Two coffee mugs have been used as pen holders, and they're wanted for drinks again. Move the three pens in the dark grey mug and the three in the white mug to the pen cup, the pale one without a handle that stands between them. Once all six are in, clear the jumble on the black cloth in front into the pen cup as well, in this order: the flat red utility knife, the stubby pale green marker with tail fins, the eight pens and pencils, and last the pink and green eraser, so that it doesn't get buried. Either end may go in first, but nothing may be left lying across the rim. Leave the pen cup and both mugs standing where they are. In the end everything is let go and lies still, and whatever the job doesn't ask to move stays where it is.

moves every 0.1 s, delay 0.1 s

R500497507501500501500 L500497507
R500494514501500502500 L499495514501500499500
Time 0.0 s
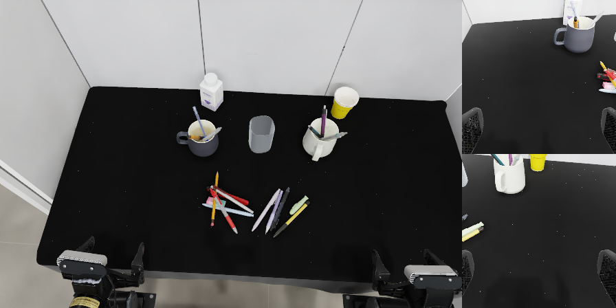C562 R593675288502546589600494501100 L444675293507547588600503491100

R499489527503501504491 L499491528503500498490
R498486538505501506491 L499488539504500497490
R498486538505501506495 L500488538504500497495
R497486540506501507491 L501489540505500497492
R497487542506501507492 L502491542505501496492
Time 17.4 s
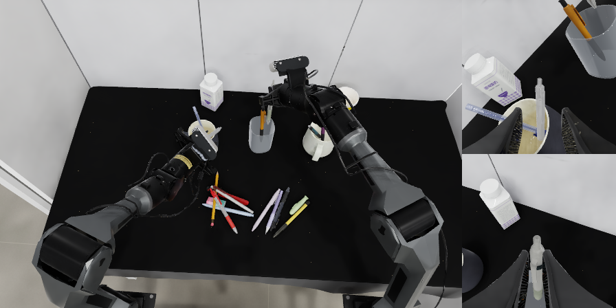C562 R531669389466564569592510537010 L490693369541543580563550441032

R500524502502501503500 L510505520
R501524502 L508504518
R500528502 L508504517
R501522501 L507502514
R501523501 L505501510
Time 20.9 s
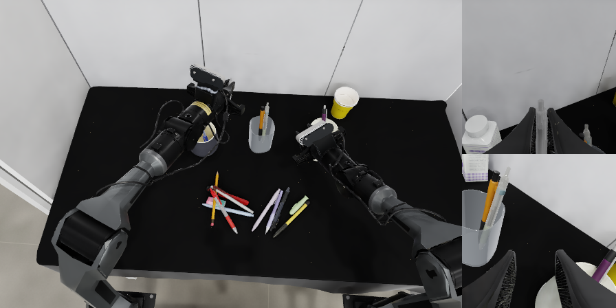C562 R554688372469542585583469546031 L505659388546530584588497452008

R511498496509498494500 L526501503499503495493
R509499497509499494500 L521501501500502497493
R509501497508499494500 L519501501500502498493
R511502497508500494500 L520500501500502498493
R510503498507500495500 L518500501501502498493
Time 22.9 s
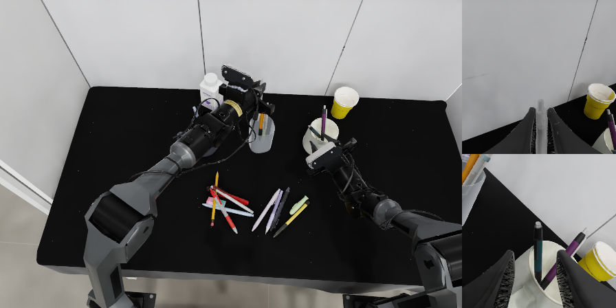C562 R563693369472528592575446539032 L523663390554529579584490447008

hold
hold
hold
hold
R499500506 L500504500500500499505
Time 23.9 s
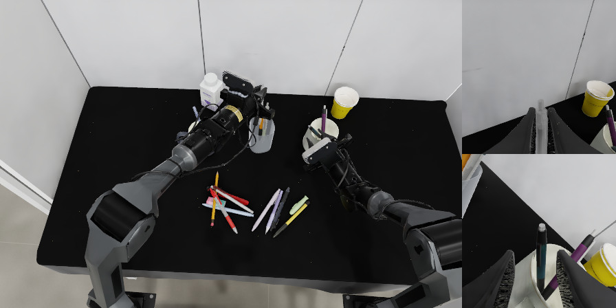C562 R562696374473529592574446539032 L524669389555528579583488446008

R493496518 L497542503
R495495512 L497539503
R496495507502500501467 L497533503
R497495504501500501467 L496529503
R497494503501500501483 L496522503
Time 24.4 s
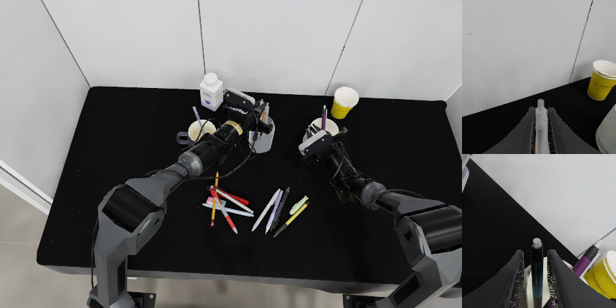C562 R561697380473528592575446538013 L525684389555528578583489446008

R498494503501500501492 L495518502
R498494503501500501492 L495512502
R498496502501500501492 L495508502
R495493499 L495505502499498499514
R493489497 L495505502499498499512
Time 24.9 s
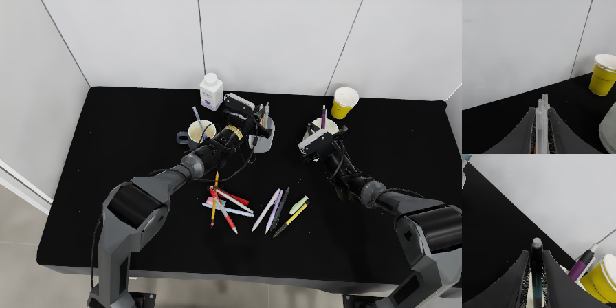C562 R561696380473527592575446538008 L525688390555528578583488445011

R491478495498499501492 L495505502499498500506
R488468494497498502492 L495506501
R494461497495501506492 L493503497
R500459501492504511492 L491499492
R509459506490508515492 L484491484499499500500
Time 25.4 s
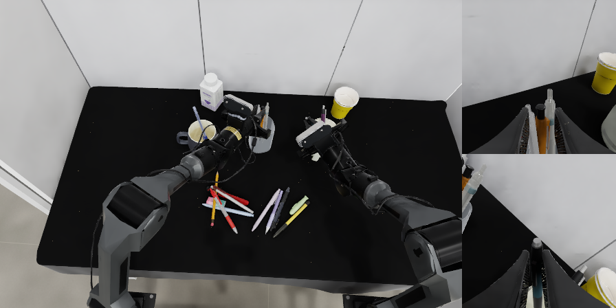C562 R557686380472529591577450540008 L524690389554529579584488447020

R514460509488510518492 L478481478499499499500
R515463510487510519492 L469479481495496498500
R516465511487511519492 L462484486490493498500
R512477507491508513492 L472492491491495500500
R502479505490506512492 L469499495488493500500
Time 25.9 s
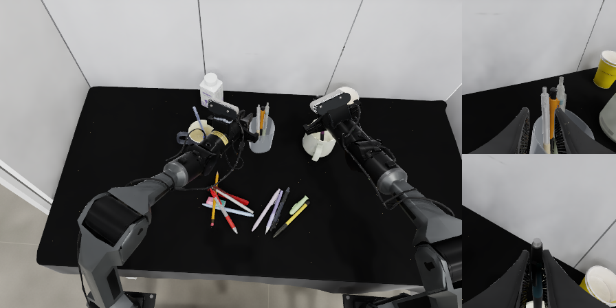C562 R561670385476536590590474535008 L513685383551533580586483452020

R493477506489505513492 L464502496485491500500
R492480505490505511492 L470502496487492500500
R481488503490502509492 L468501497487491500506
R469494501490499509492 L466501498486490499506
R467496501491498509492 L469500497487491499500
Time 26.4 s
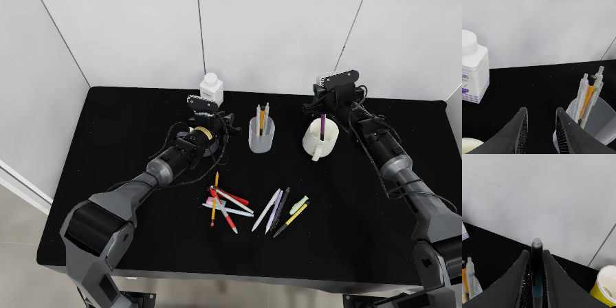C562 R557661388474542587595494531008 L500687382541547578591477465024

R464500499492497508492 L469497498487490498500
R462503498493497508492 L468496499488489498500
R462505497493497507492 L469496498488489498500
R475505498495498505492 L479495498492492499500
R480505498497498503492 L481495498493493500505
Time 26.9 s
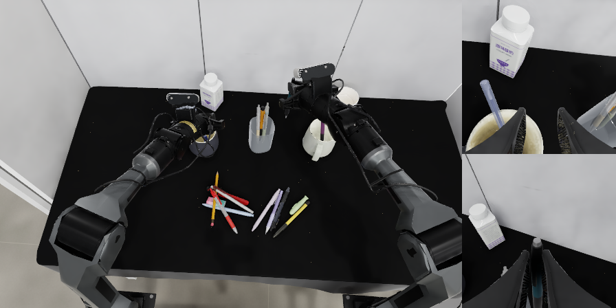C562 R541661388465547581593507536008 L487688382531560574594471485025

R482505499498498502492 L482495498494494500505
R483505499498498501492 L481495499494494499500
R483504499498498501492 L482494499495494500500
R487504499499498501492 L486494498496495500500
R491503499 L489494498497496499500
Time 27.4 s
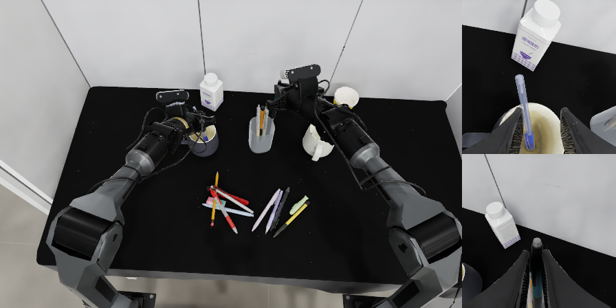C562 R533663387461548579592510539008 L481689382525566570595470495030

R492503500 L491494498497497500500
R492502500500499501492 L491493499497497500500
R492501500 L490493499497496500500
R492501501 L490494499497496499500
R494499501 L493495498498497499500
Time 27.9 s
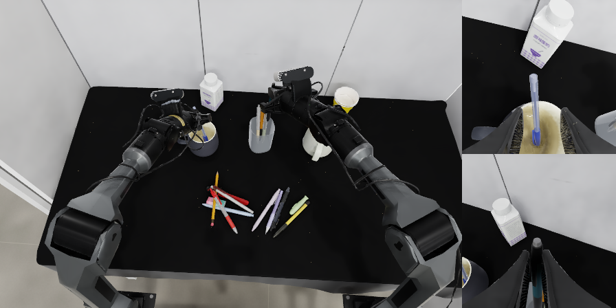C562 R530665387460549577591511540008 L478689382522569568595469500030

R497498501 L495495498
R499497502 L497494499
R500497502 L498494499
R500496502 L499494498
R500497502 L499494498
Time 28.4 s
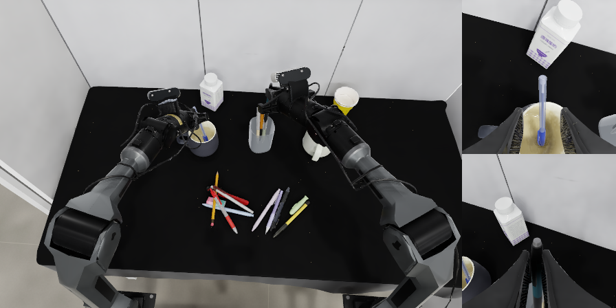C562 R529665387460549577591511540008 L476689382521570568595469503030

R500497501 L499495499
L499496500
L500498500
hold
hold
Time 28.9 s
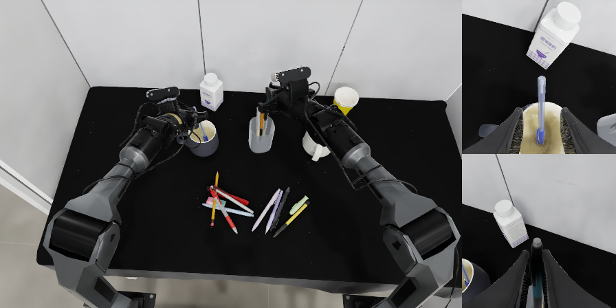C562 R529665387460548578591511540008 L476687382521570568595469503030

hold
R500505500500499501505 L501504504
R500511500 L502507509
R500523500500500502508 L504514517500501501500
R501534499 L506522523
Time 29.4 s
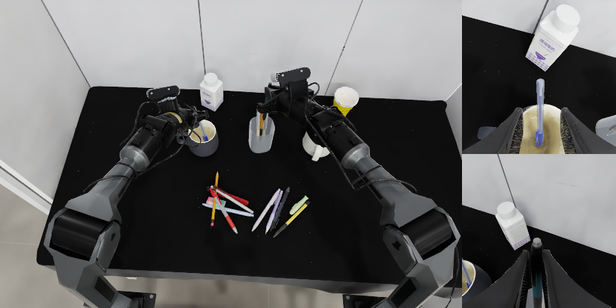C562 R528665387458546578590512541009 L476687383521570568595468503030

R501541498 L506525523
R501543497 L506522521
R502541497 L505515515
R502539497 L503510511
R502534498 L502506507502501500470
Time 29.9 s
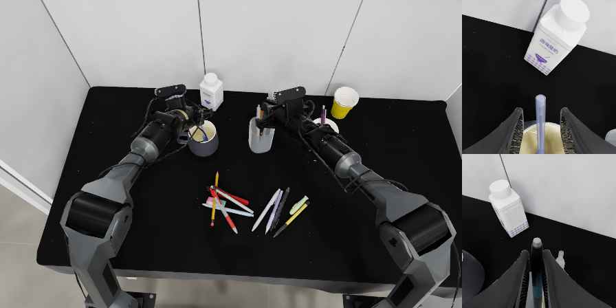C562 R528680386458546578590513541009 L478695390521571567595469503030

R502530499 L502505506502501500470
R503523500 L501504505502501500485
R503519500 L501505503501501500494
R503513499 L501505503501500500494
R503509499 L501505503501500500494
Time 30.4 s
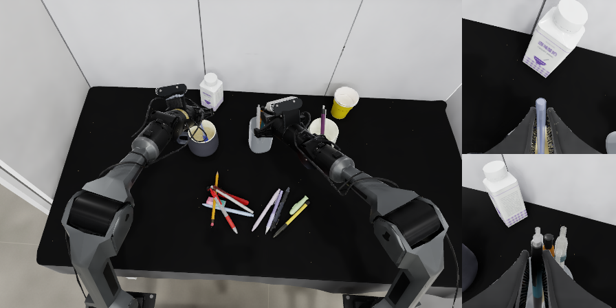C562 R527689386457546578590513541009 L479695390521570568595470502007

R503507499499501499514 L499500505
R503506499499501499512 L497495506
R503507499499501499505 L494481509500501501494
R503507499 L493468510501501503494
R503506499 L494474506
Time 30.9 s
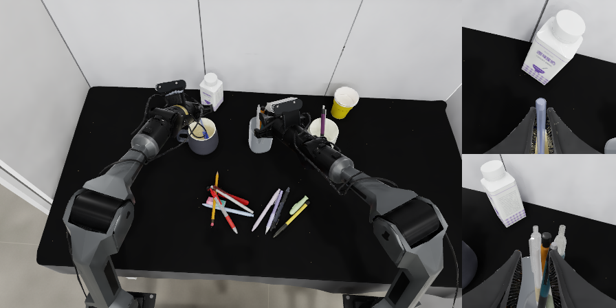C562 R528690386458545579590513541020 L478692393521569569595469501007

R503502496 L499471500504504504494
R504497494 L503468494505507506494
R504494493 L505464493507508507494
R508486489 L512457491509510507494
R511481485500500500500 L518456489509512507494
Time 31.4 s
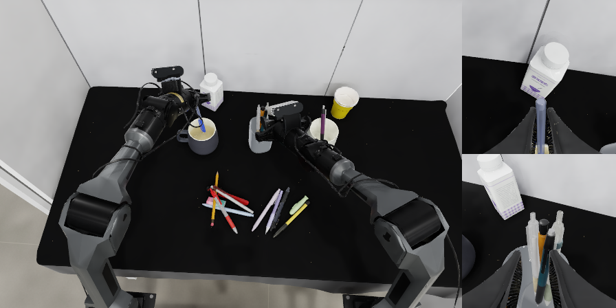C562 R529691384459547578591513540020 L477680395522565573596474494007

R512481484 L519461489508512507494
R519485488497502498500 L526465488508512506494
R527490492495503496500 L533469488507512505494
R530493495494504495500 L536473488506512504494
R535497499492506493505 L539478488505512504494
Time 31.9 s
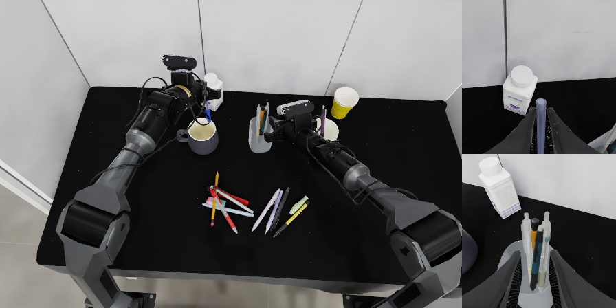C562 R535685380461549578591512539020 L487667393529558576596483476007

R538500503490507493505 L541484489504512503494
R542499507490508492500 L544488489503512503494
R530496505494505494500 L531495492501508503494
R530495505493504495500 L533500492500508502494
R534496506492504494500 L536502492500508502494
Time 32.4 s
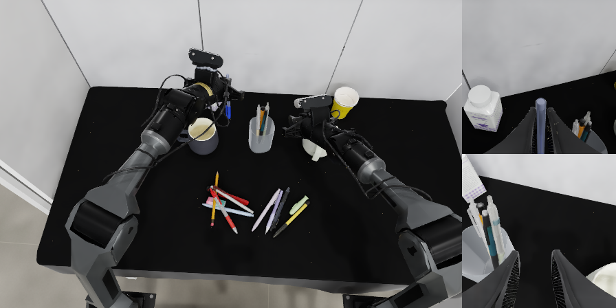C562 R549687381472561574595508530024 L502660390539553575591488461007

R539496508491505493500 L542503491501509502494
R528498505493504496500 L531502492501507502494
R525502504492504496507 L526503494501506502494
R523503504492504496507 L522503497501505501494
R524502504492504496500 L522502497501505501494
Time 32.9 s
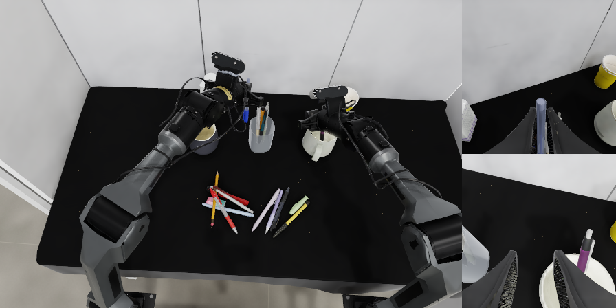C562 R561686384480569569597504523029 L515662388546553572587489453007

R522501503493503497500 L521502497501504501494
R519501502494502497500 L519500497501503500494
R515501501496502498500 L515499497
R512501501496501498500 L512498498501502500494
R510500501496501498500 L510498498
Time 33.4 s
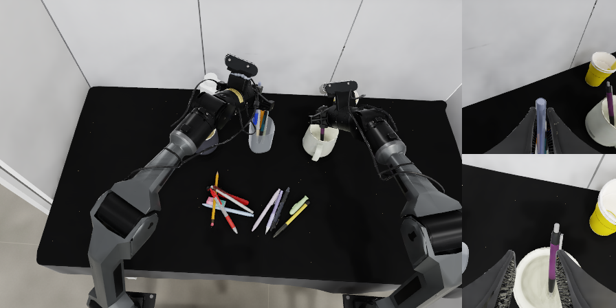C562 R568686385486575565598502519031 L521664387548553570585489449007

R510499501496501499500 L510498498
R510500501496502499500 L510499498501502500494
R511500501496502499500 L510499498
R508500500497501499500 L508498498
R505499499 L506497498
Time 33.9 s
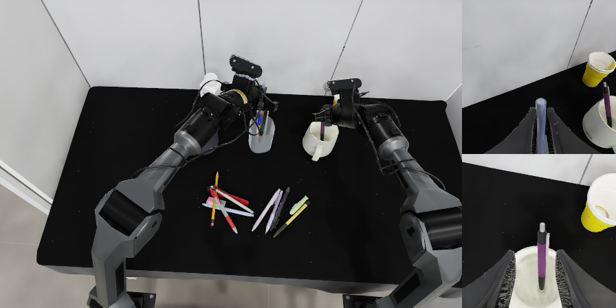C562 R572687386488577562599501517031 L524665387549553569585489448007

R503499499 L505496498
R502499499 L504496498
R502499499 L504496498
R502499499 L503496498
R502499499 L503497498
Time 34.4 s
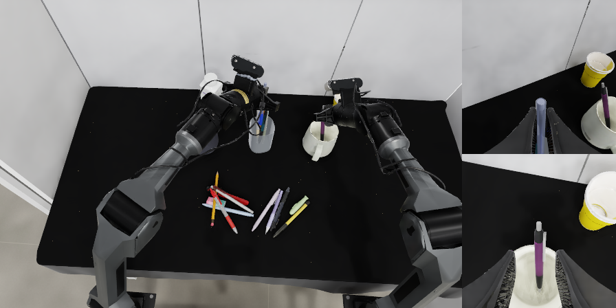C562 R572687386488578562599501517031 L525665387550553569584489448007

L501499498
hold
hold
hold
L499505500499500499506
L500511500
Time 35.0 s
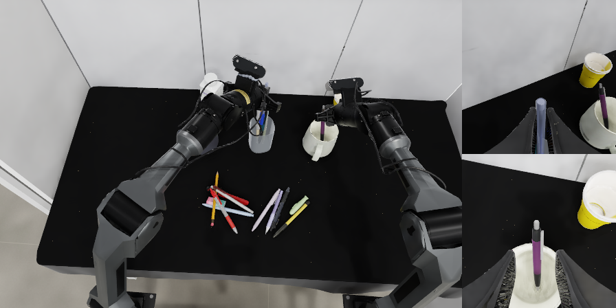C562 R573687386489578561599501517031 L526664387550552569584490447007

L499522499500500499508
L499530499
R499504504 L499534498
R498508508 L498533498
R497516515 L498531498
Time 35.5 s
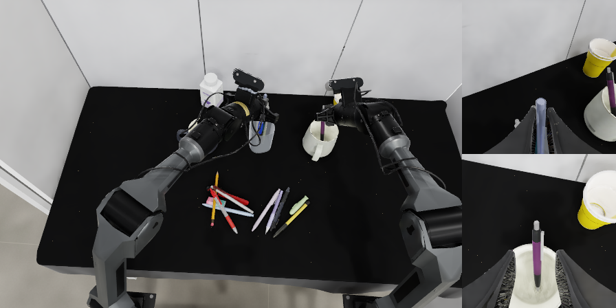C562 R573687386489579561599501517031 L526676386550553568584490447007

R496520520502500500500 L498529498
R496519521 L498525500
R496516520503500500500 L499524501
R497509515 L499520501
R497504511 L499518501
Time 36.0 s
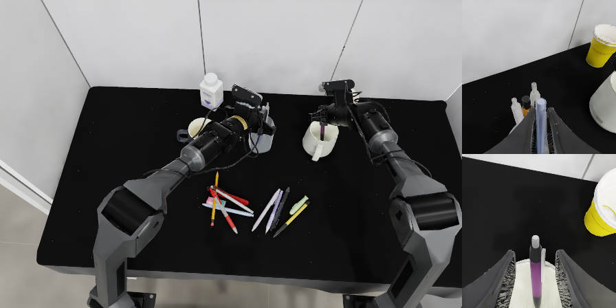C562 R572696392489579560599501517031 L525687385551552569584490446007

R498499507503500500469 L498512501
R498497505503500500469 L498508501
R499497504503500500484 L498506501
R499497504503500500491 L498505501
R499497504503500500491 L498505501
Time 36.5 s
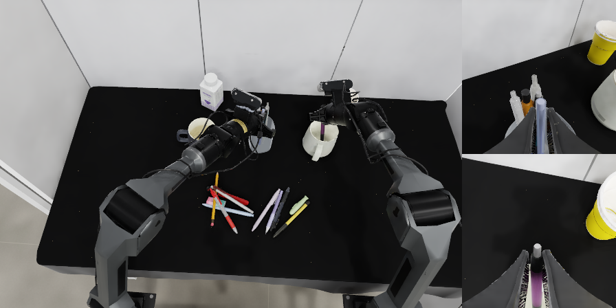C562 R571698393489579560599501517009 L526689385551551569584489446007

R499497504503500500491 L498505501
R499497503 L498503501499500501514
R499498502 L498501501499500500512
L499500501499500500506
hold
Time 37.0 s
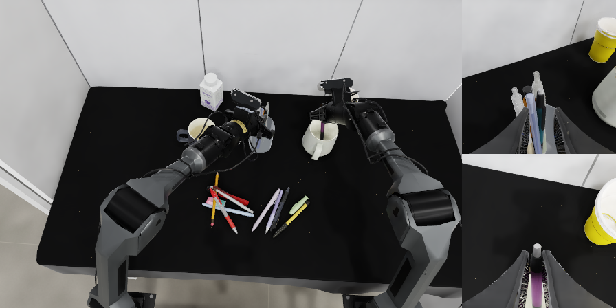C562 R571697395489578562599500517009 L525690385551552569584489447019

hold
hold
hold
hold
R499496502 L497497497
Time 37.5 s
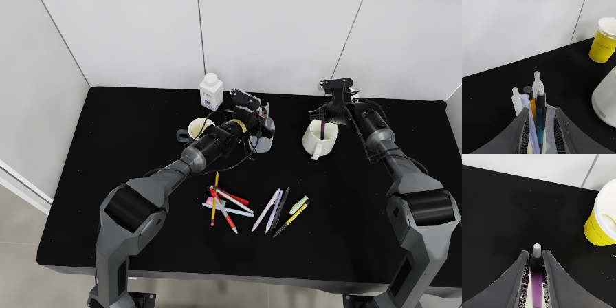C562 R571697395489578562599500517009 L525690385551552569584489447019

R499491505 L495494494
R499478510501500501491 L491488487500500501500
R498467511502500501491 L488482480500501502500
R500460505505500502491 L489486478500503506500
R501458496507501503491 L492492478500505510500
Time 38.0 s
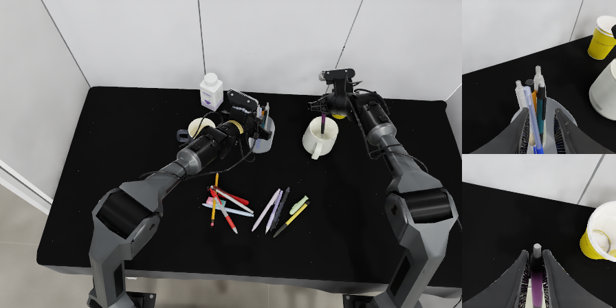C562 R571689399489575565599500517009 L522687382550554568584489447019

R501463492507501503491 L495499480499506511500
R499459488510501504491 L498505479499507513500
R496458486512500505491 L498508478499509515500
R495462487512500505491 L499508480499508515500
R484465487511498506491 L498509480499509516500
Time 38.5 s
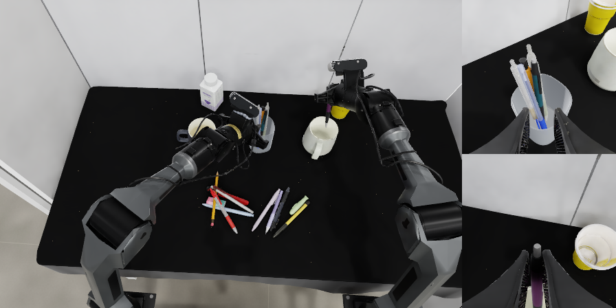C562 R571674396487565575599501516009 L520688375546563563580501440019

R473468487510496506491 L498509479499510516500
R471473488508496506491 L498506481500510515500
R465480488506494506491 L499506482500510514500
R461485489505493506491 L499506482499510514500
R458488489505492505491 L498506482499510514500
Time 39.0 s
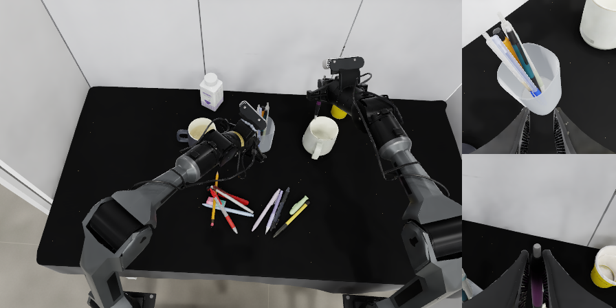C562 R561664393479555581597504522009 L519693368540573555571514431019

R456492489505492505491 L498505482499511514500
R455494490505492505491 L499505482499512514500
R457495491504493505491 L499504483499512513500
R458499493503493504491 L499506481499513514500
R458506495501493503491 L498508479498515516500
